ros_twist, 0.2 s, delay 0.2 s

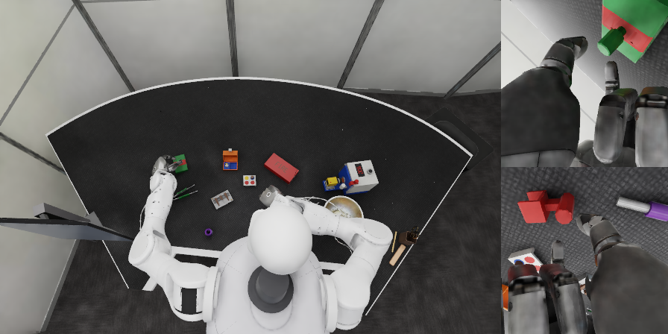R 374 -18 83, 15 -19 -97, -83 -56 -2, 34, tips -53 -75 197, -50 -117 197, -28 -79 95, -8 -80 88, 11 -86 81. L 580 466 60, 56 -44 -70, 38 89 -25, 31, tips -50 79 191, -49 119 192, -26 85 90, -5 87 85, 13 92 75. Camera 33 53 1293, 40 2 -92, 6 -100 0

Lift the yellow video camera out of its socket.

right_twist: {linear: {x: 0.000, y: 0.000, z: 0.000}, angular: {x: 0.00, y: 0.00, z: 0.00}}
right_gripper: {position: 0.035}
right_thumb: {thumb_x: 0.000, thumb_y: 0.000, thumb_z: 0.000}
right_index: {index_x: 0.000, index_y: 0.000, index_z: 0.000}
right_middle: {middle_x: 0.000, middle_y: 0.000, middle_z: 0.000}
right_ring: {ring_x: 0.000, ring_y: 0.000, ring_z: 0.000}
right_little: {little_x: 0.000, little_y: 0.000, little_z: 0.000}
left_twist: {linear: {x: -0.014, y: 0.011, z: 0.039}, angular: {x: 0.00, y: 0.00, z: 0.00}}
left_gripper: {position: 0.034}
left_thumb: {thumb_x: 0.000, thumb_y: 0.000, thumb_z: 0.000}
left_index: {index_x: 0.000, index_y: 0.000, index_z: 0.000}
left_middle: {middle_x: 0.000, middle_y: 0.000, middle_z: 0.000}
left_ring: {ring_x: 0.000, ring_y: 0.000, ring_z: 0.000}
left_little: {little_x: 0.000, little_y: 0.000, little_z: 0.000}
